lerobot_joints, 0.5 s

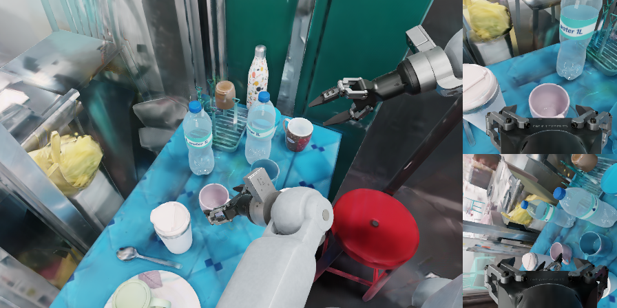R joints -105 26 60 129 143 -32 31, 405 -225 334, 60 58 -55, -18 -57 -80, 101. L joints 32 -69 46 -98 -82 13 -77, 506 -19 106, 72 -1 -69, -5 -100 -4, 101. Camera 209 239 780, 44 -45 -78, -71 -70 0
{"right_j1.pos": -104.9, "right_j2.pos": 26.1, "right_j3.pos": 60.0, "right_j4.pos": 129.3, "right_j5.pos": 142.7, "right_j6.pos": -31.8, "right_j7.pos": 30.8, "right_grip.pos": 99, "left_j1.pos": 31.9, "left_j2.pos": -68.9, "left_j3.pos": 46.3, "left_j4.pos": -98.3, "left_j5.pos": -81.9, "left_j6.pos": 13.4, "left_j7.pos": -76.9, "left_grip.pos": 100}

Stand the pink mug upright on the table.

{"right_j1.pos": -104.9, "right_j2.pos": 26.1, "right_j3.pos": 60.0, "right_j4.pos": 129.3, "right_j5.pos": 142.7, "right_j6.pos": -31.8, "right_j7.pos": 30.8, "right_grip.pos": 100, "left_j1.pos": 34.8, "left_j2.pos": -64.4, "left_j3.pos": 42.8, "left_j4.pos": -112.9, "left_j5.pos": -81.6, "left_j6.pos": 20.7, "left_j7.pos": -80.4, "left_grip.pos": 100}
